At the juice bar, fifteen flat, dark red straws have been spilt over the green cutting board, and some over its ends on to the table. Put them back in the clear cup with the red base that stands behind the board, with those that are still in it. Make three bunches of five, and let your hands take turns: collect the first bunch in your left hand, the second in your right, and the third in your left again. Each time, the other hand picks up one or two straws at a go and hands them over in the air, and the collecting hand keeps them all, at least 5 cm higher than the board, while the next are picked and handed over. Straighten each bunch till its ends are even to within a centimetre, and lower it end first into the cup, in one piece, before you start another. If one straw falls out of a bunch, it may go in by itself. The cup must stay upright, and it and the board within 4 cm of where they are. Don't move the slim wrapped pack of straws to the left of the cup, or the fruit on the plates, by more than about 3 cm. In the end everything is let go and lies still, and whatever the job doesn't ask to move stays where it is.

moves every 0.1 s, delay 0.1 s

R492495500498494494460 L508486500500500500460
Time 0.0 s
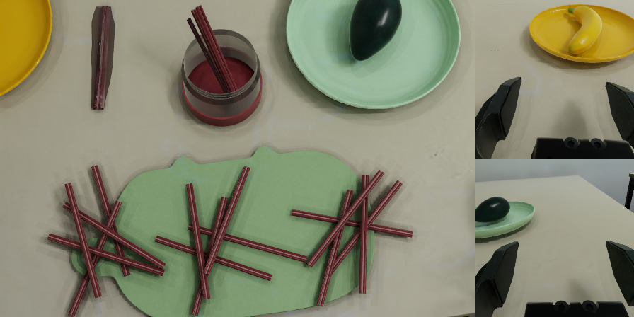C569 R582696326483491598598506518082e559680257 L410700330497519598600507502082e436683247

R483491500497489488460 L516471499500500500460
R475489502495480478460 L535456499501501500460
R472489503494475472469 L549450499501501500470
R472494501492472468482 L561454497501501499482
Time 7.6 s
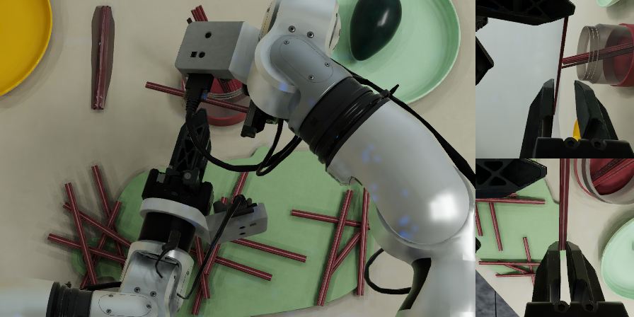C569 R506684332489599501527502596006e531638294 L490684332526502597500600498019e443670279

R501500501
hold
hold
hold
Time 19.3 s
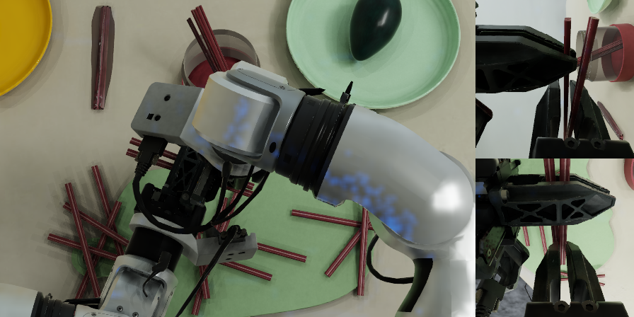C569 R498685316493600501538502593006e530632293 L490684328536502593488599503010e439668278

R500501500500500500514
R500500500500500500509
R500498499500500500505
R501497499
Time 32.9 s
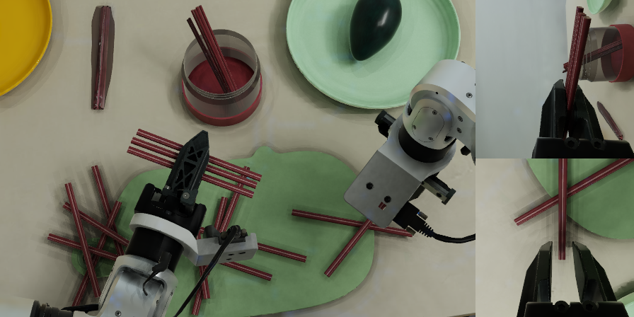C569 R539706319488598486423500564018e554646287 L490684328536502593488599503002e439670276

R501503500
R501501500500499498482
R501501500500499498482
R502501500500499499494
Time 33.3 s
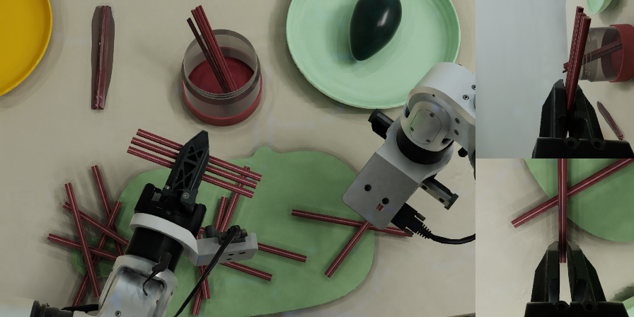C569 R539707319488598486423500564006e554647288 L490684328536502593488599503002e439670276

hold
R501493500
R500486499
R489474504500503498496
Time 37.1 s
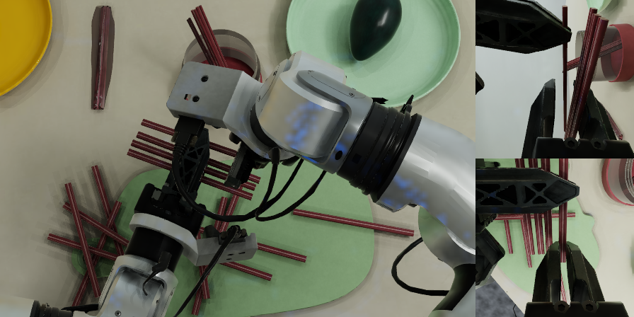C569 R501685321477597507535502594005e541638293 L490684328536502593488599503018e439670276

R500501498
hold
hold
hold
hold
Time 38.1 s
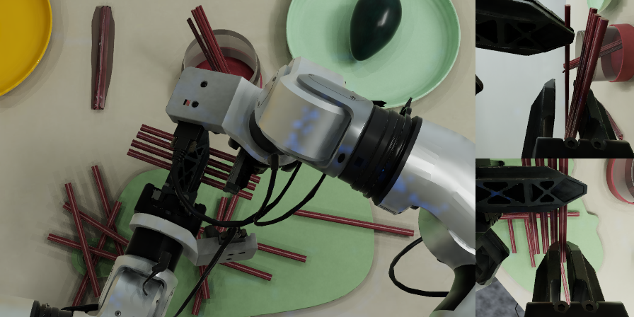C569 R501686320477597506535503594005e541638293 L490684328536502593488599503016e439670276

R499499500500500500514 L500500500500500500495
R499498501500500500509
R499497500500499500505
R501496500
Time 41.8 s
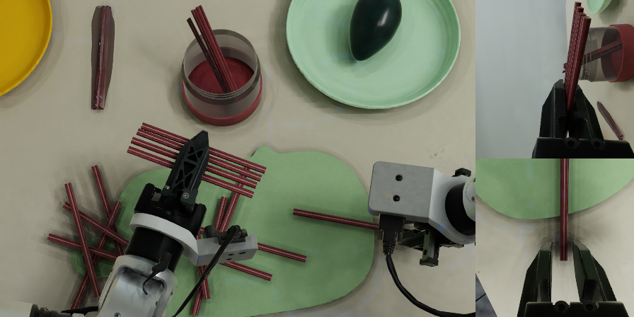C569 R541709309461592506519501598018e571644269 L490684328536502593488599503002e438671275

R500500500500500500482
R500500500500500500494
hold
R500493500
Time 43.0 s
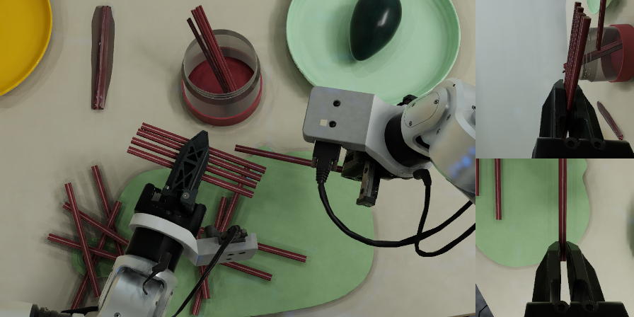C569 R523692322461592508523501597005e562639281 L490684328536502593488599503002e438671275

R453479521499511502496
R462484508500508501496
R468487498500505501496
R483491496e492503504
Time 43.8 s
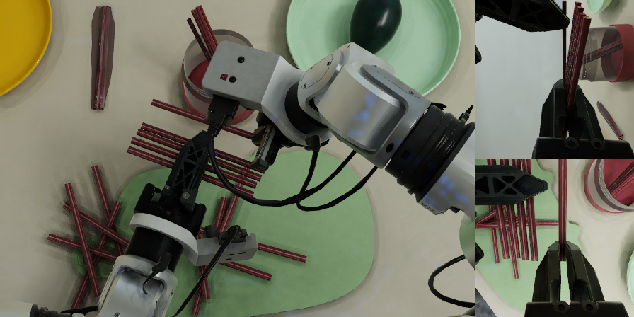C569 R504686327461591511535503593005e548639290 L490684328536502593488599503002e438671275

R498496501
R498497501
R499498501
R499498501
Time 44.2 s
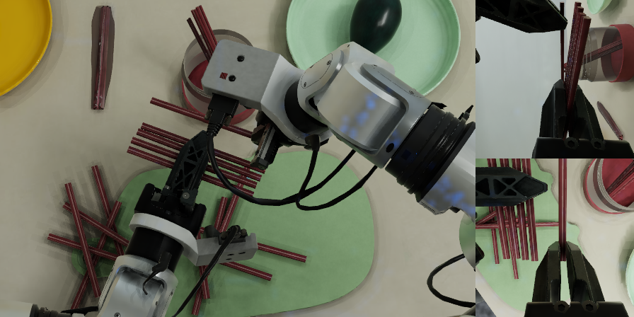C569 R503685327461591512535503594005e548639290 L490684328536502593488599503002e438671275

R499498500
hold
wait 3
R501503498 L500500500500500500517
R503505496500499499496 L500500500500500500517
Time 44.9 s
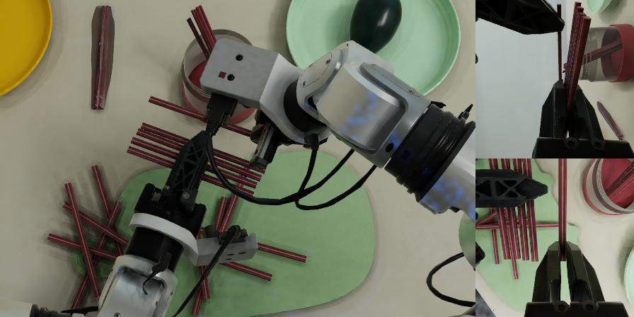C569 R503685327461591512535502594005e548639290 L490684328536502593488599503004e438671275

R501505491 L500500500500500500512
R498503488
R496502486
R496501488
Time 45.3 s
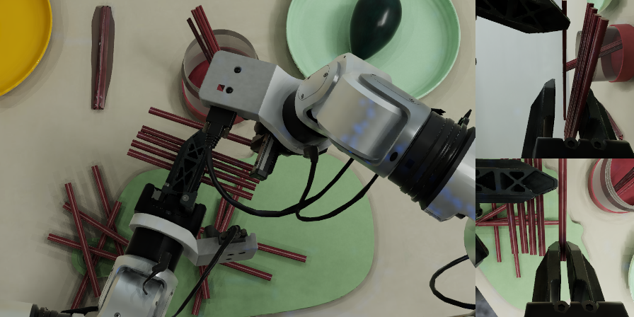C569 R503685324462592513534501594005e549640290 L490684328536502593488599503018e438671275

R498502492
R500502496
R501502498
R501502498
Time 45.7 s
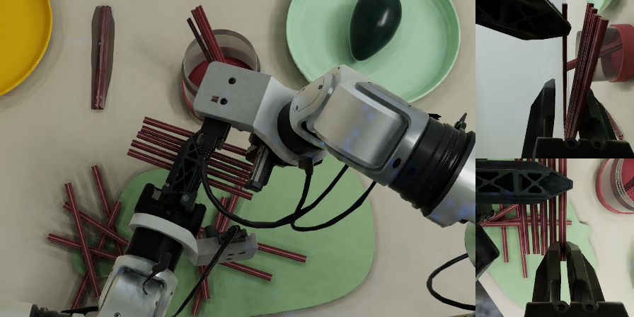C569 R502685322462591512534501594005e550640290 L490684328536502593488599503018e438671275

R501502498
R501502498
hold
hold
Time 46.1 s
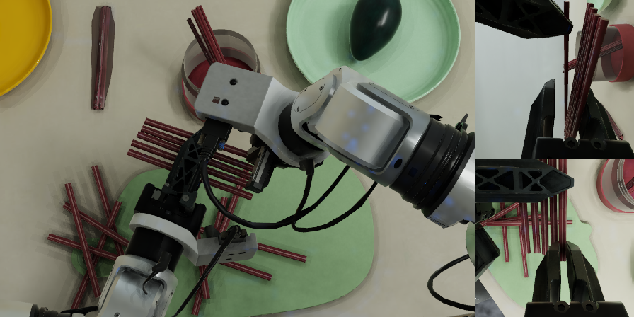C569 R502686322461592512534502594005e550640290 L490684328536502593488599503018e438671275

hold
hold
R500499501 L500500500500500500491
R500498502 L500500500500500500491
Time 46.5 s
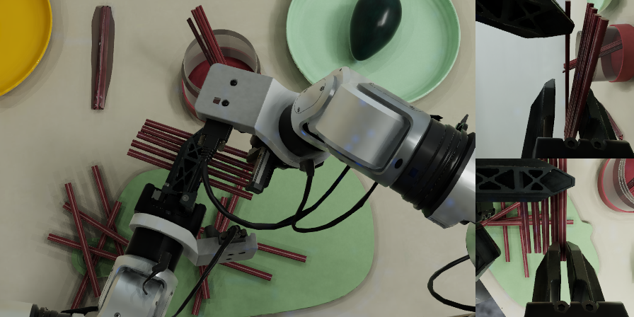C569 R502686322461592512534502594005e550641290 L490684328536502593488599503016e438671275

R500498502500500500514 L500500500500500500494
R500499502501500500509
R500497501501499499505
R500496501
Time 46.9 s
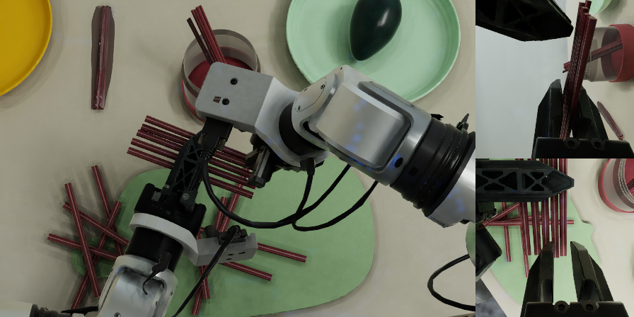C569 R502685322461591511534503594015e550640290 L490684328536502593488599503008e438671275

R507489499 L500500500500500500492
R513484496 L500500500500500500492
R522486495506499500505
R526491493511497501505
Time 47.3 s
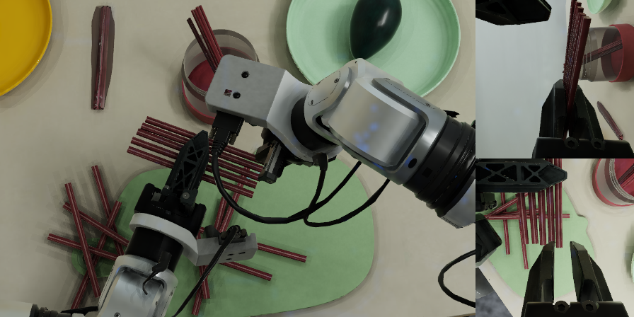C569 R507681321462591514534500594016e555638286 L490684328536502593488599503002e438670275

R522495496524492502500 L500488504499500498500
R515496499536489502500 L500477508498500496498
R510496502544487502500 L502473514491500482498
R507492503547485503500 L503478518484500469498
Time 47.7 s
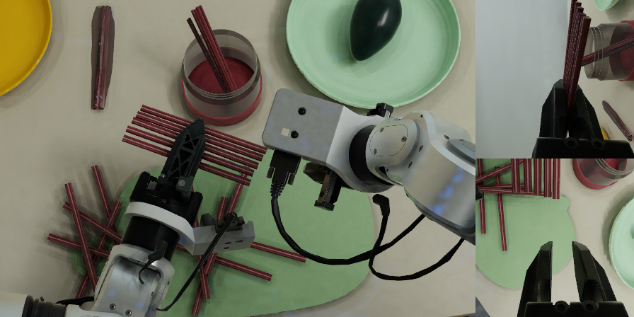C569 R517682320459584536530476592018e566639276 L489680330534502594491600501002e438669276

R505490503548486501500 L503483520480499460498e502517486
R505489503548487499500 L504482522481499457498e508519488
R506492501546492492500 L503484524481499457498
R510494501544499487500 L499488525481498458498
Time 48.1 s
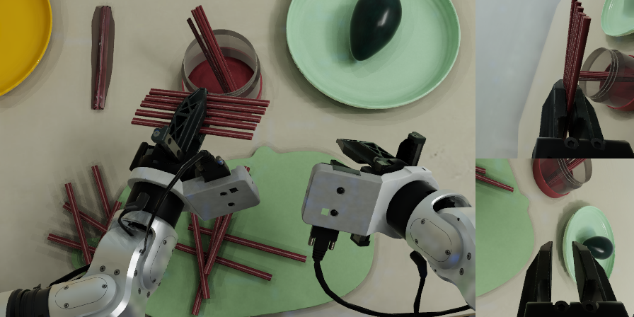C569 R523681322454555570521430568018e574641262 L491676336534507594536591480002e439674272

R516496501543503484500 L501491524480498458498
R523498501542506483500 L501493524480498458498
R530501500537505484500 L501495525480499458498
R535503500532505486500 L501497526480499458498
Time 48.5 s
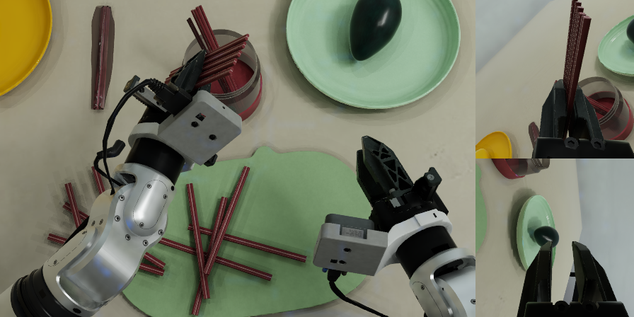C569 R530680323464519591509403524018e575646259 L491673345535510593576555465002e446679272

R536506500519502491500 L504498528481499460498
R532508500508500496500 L505498530482499463498
R519506498 L508499529489500475498
R507506497 L510502527494501486498
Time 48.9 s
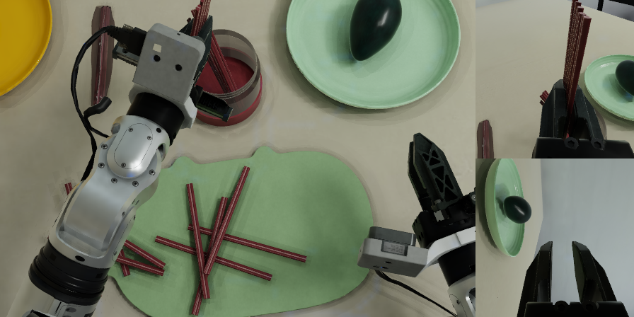C569 R542681325469500595500400500018e576648257 L491673355537512592592509462002e455679275

R501505496 L509501516498502494498
R501505496 L508499505499502497498
R500505496 L507496499501502498498
R500505496 L508494498501503498498
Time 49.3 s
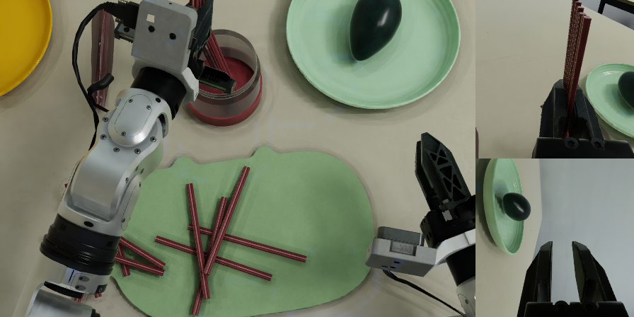C569 R543681325468500595500400500018e576647257 L492675361536514592593500463002e458677278

R500504497 L509494498501503498498
R500502498 L508494498501503498498
L507495498
L506496499
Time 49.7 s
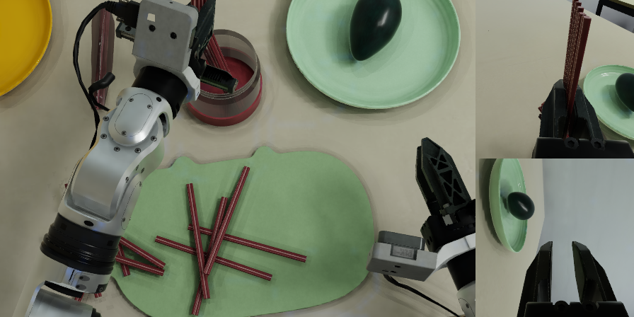C569 R543682324468501595500400501018e576647257 L492675361537513592593499462002e458677279

L504497499
L502498499
hold
hold
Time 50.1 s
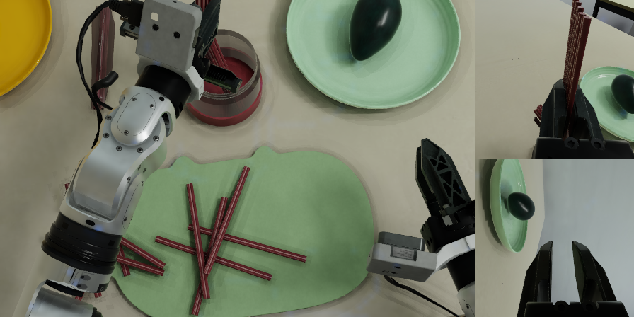C569 R543682324468501595500400501018e576647257 L494674360539512591592499461002e458677279

hold
L506500497498503498498
L512501494497506495498
L513502494495510492498
L510501495494513489498
L503505498494511490498
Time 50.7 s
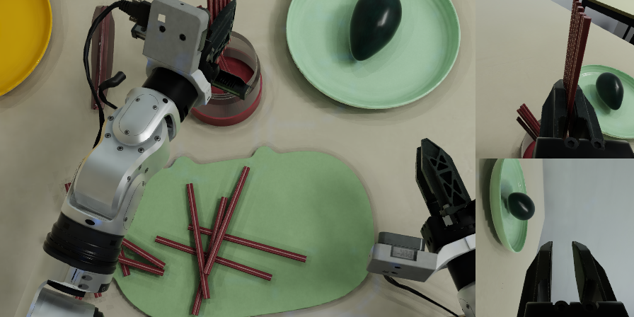C569 R543682324468501595500400501018e576647257 L498674358548513587588492453002e458677279

L499508499495508492498
L499514498497504496498
L499521497
L499527496
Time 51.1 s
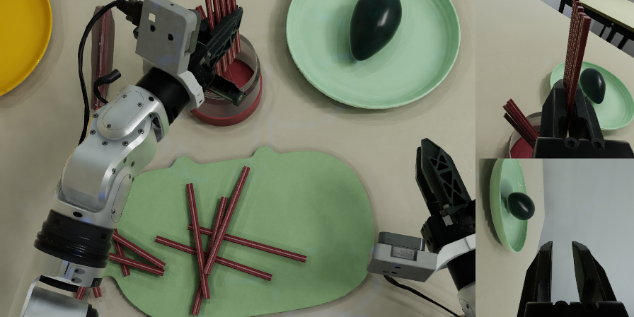C569 R543682324468501595500400501018e576647257 L499677357557512581582482445002e457677279

L501530495
L501526496
L500522497
L499514498500500501520
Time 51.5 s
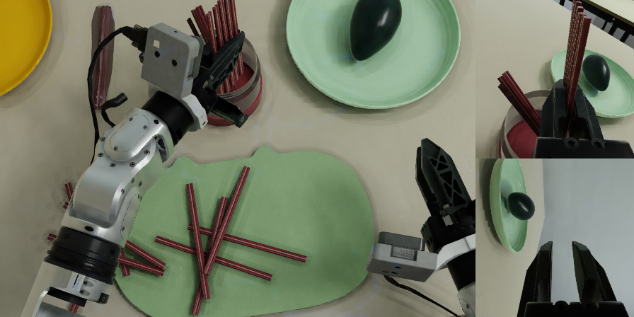C569 R543682324468501595500400501018e576647257 L499686356557512581582481445002e458679276

L499509499500500501520
L500505499500500500514
L499505500
L499504500
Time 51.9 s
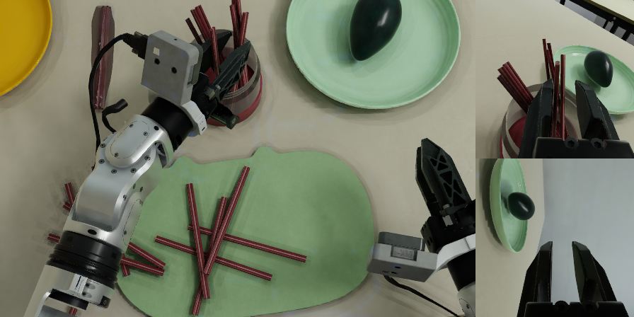C569 R543682324468501595500400501018e576647257 L499687355557511581581481445021e458680275

L499505500
L500503500
L499502500
hold
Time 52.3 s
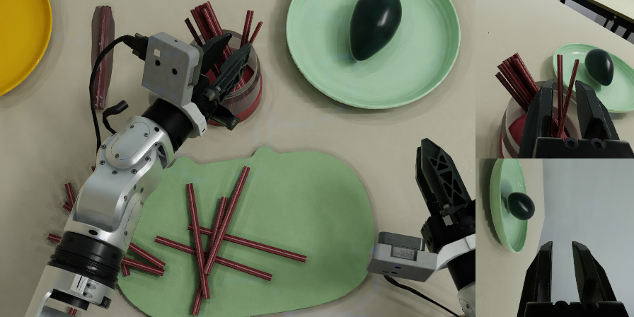C569 R543682324468501595500400501018e576647257 L499688355557512581582481445021e459680275

hold
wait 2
R490494500 L497492499
R480487501 L495484498
R457490501500502500500 L487474488
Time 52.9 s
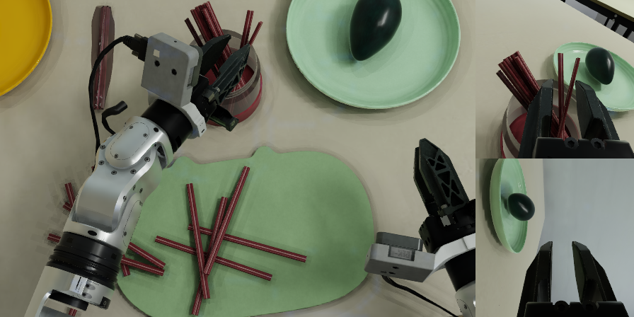C569 R541681324468502595500400502018e575649258 L499688355557513581582481445021e458680275

R440496502501503500500 L481467479
R434503501501503499500 L473474472502504502495
R442506500501503497500 L470481470503508505495
R455507500501503497500 L470492473505518514500
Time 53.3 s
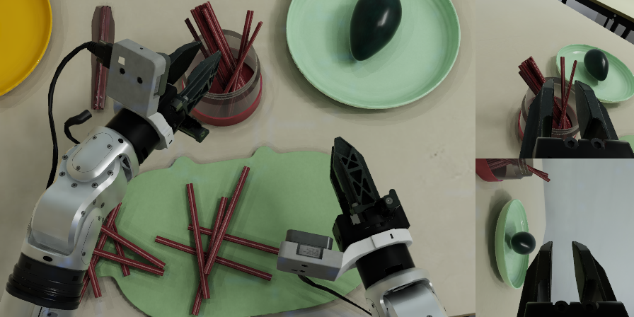C569 R519681324469501595502400502018e569661266 L490681348558515580582484444018e449681271

R465507500501502497500e466530518 L476497475507527520500
R484504501501502497500e481517507 L479502480507532525500
R494499501 L481507483507533527500
R499497500 L480510485507532528500
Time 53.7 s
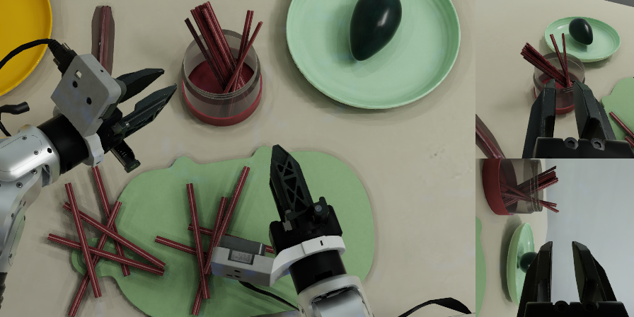C569 R508684324472502596499400502018e559671272 L480680339578529556555511417017e435673270

R497497499 L478512485507531528500
R497497499 L477512486508531529500
R496497499 L476512487508531529500
R496497499 L476513488508531529500
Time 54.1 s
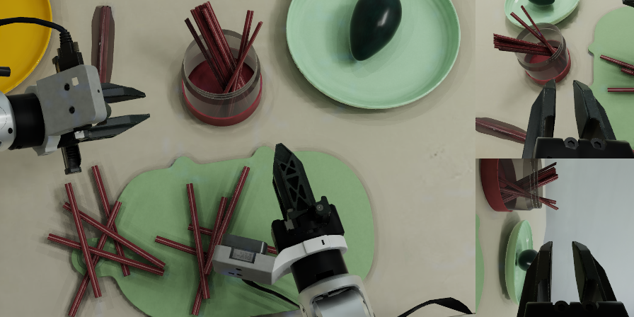C569 R508684324472502596499400502018e559671272 L475683334581551530516529406017e432664275

R497498499 L475513488507531529500
R498498500 L474513488507531530500
L475513488507531530500
L474514488508531529500
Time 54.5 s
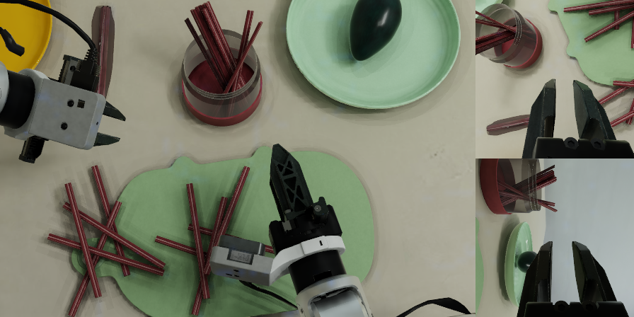C569 R508683323471502596499400502018e558671272 L468687329564576505466534412017e435656282

L474513489508531529500
L474514489508531529500
Re500504495 L474514488507531529500
Re500504495 L475515488507529527500
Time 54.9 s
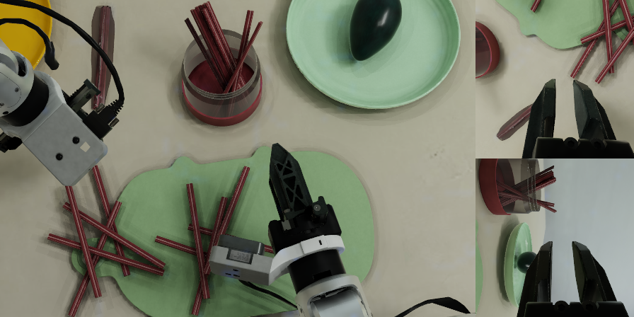C569 R508683323471502596499400502018e558671272 L461691325532594492425521438017e438650286

L477514490507527524500
L483516492505519516500
L485520493504511510500e492496496
L491513497502504504500e494494497
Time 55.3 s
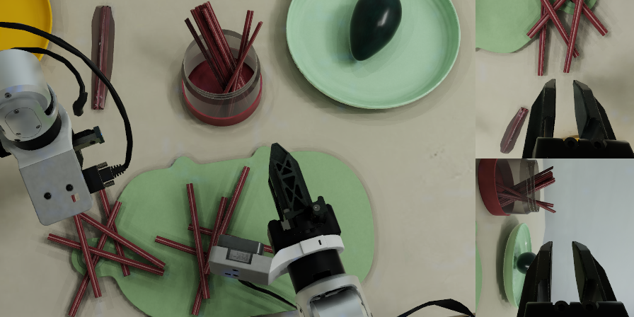C569 R508683323471501596499400501018e558672272 L454698321504600492407501464017e437650285

L495505499
hold
L499497503
L499496504
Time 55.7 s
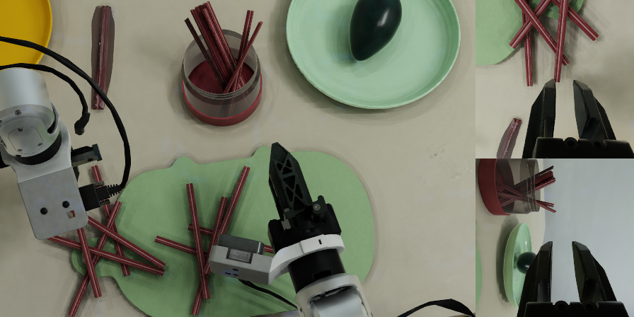C569 R508683324471501596499400501018e558672271 L452701319500600492405497468017e436649285

L500496504
L500497503
L500498502
L500498502
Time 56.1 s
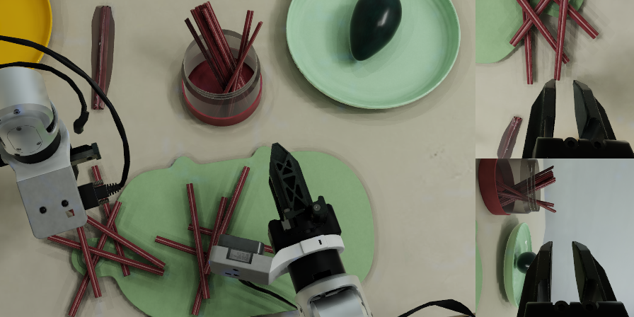C569 R508683324471501596499400501018e558672271 L452700320500600493405498468017e436648285

L500498501
hold
hold
hold
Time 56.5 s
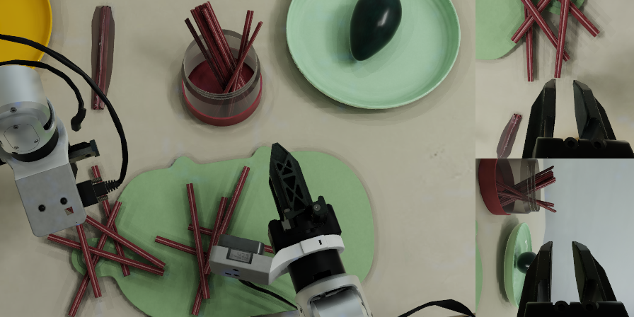C569 R508683324471502596499400501018e558672271 L452700320501600494406499466017e436648285

hold
L503504502500501500500
L506509503500502500500
L503514503
L500516501
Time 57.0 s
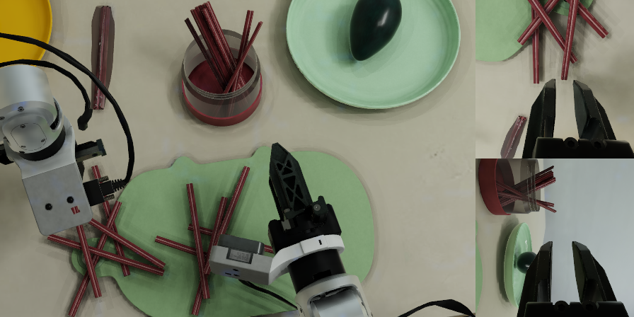C569 R508683324471502596499400501018e558672271 L454701321502600494405500467017e437649286

L498515499
L498513499
L497508499
L497505499
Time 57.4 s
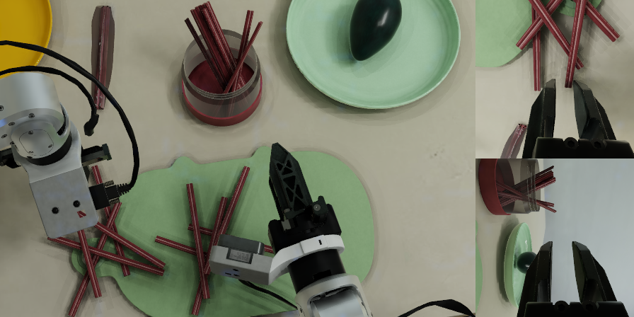C569 R508683324471502596499400501018e558672271 L454705321502600494405500468017e439651286

L498504498500500501483
L498504498500500501483
L499503498500500501494e499496500
L500502499499501501495e501496501
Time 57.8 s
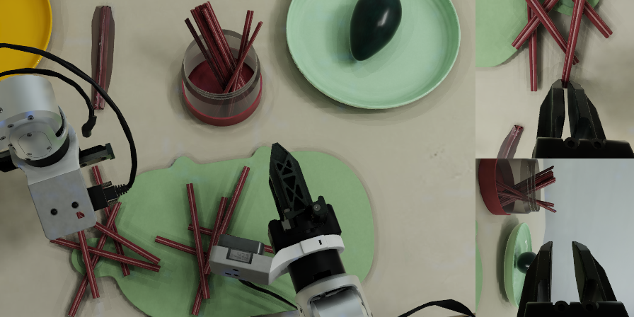C569 R508683324471502596499400501018e558672271 L454706322502600495406500467005e438651286

L500495497499501501495
L501487498
L508475501501494502495
L520468504502489504495
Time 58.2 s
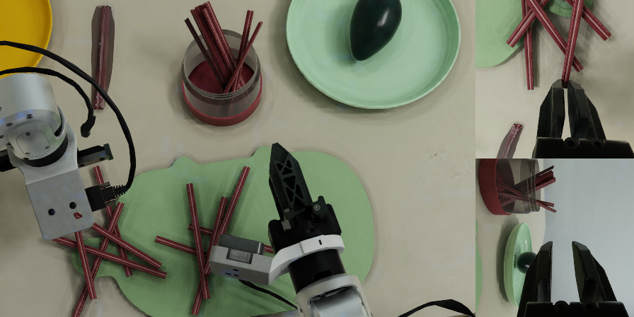C569 R508683324471502596499400501018e558672271 L453703321500600494406498467005e438649286

L524473503505475509495
L522481502506463514495e507481505
L519487501508456517495e516482509
L514491499507453519495
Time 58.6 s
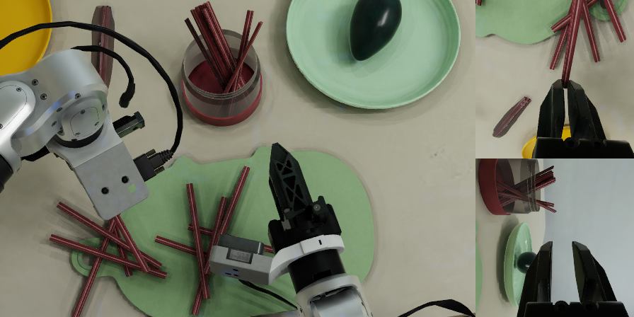C569 R508683324471502596499400501018e558672271 L461694323489599499421491440005e440644287

L511496498505452511495
L511493501506452503495
L512491503507452493495
L515491504507452487495
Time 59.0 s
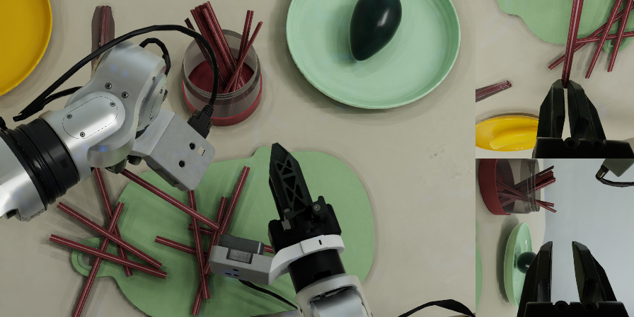C569 R508683324471502596499400501018e558672271 L468692322481598494470488405005e448641291

L519489505508452482495e504493501
L524489505508453481495e505494501
L536486502506465487495
L548483501504478492495
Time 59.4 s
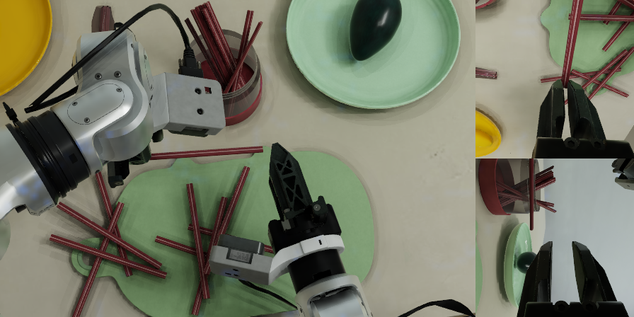C569 R508683324471502596499400501018e558672271 L475689323503600497517497402005e451640292

L545484498503489497495
L532488498503492500495
L515493499502495501495
L504496502502497501495e506492499
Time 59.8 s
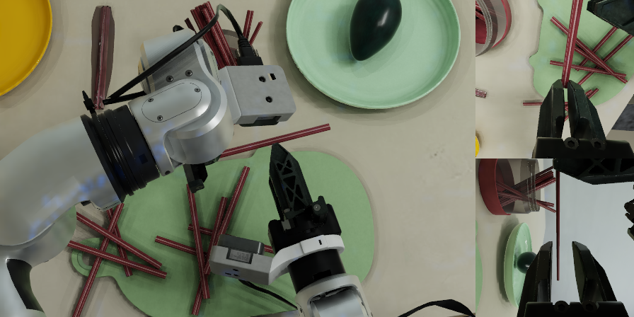C569 R508683324471502596499400501018e558672271 L493684320508600499528496404005e462638294

L496497505502497501495
L496499504
L495500505502499502495
L495499505503499502495
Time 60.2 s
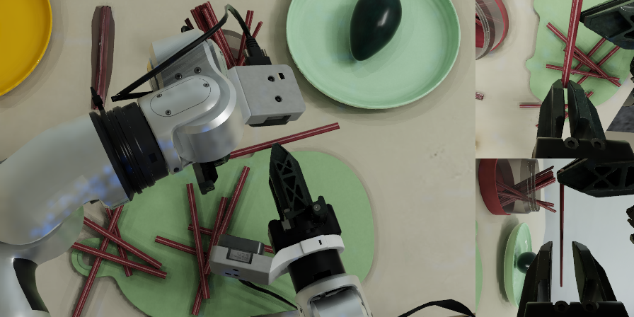C569 R508683324471501596499400501018e558672271 L493684320509600498530496405005e463637294

L496499505503499502495
L498499504
hold
hold
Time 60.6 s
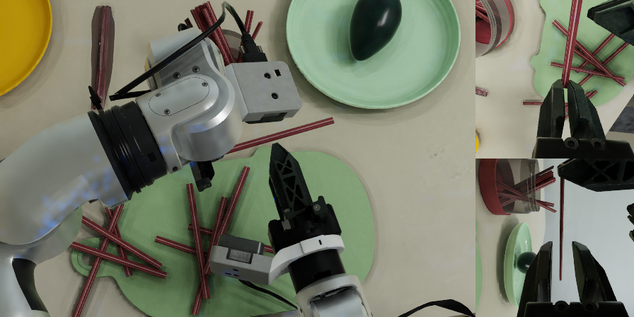C569 R508683324471501596499400501018e558672271 L492684322508600501531498405005e463637294

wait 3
L502499490
L505499480
L509499471499500499495
L510500467
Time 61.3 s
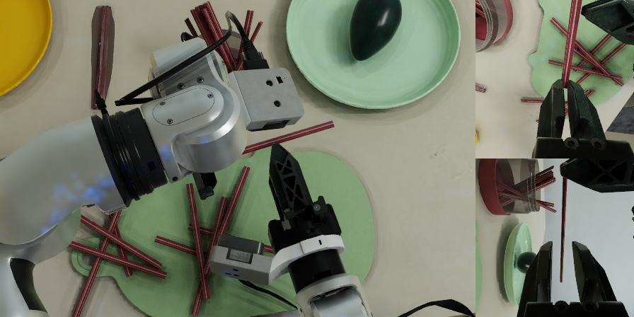C569 R508683324471501596499400501018e558672271 L493683319506600505532503405005e462635293

L509501466495500499495
L509502465493501499495
L506503477495500499495
L503502486496499499495
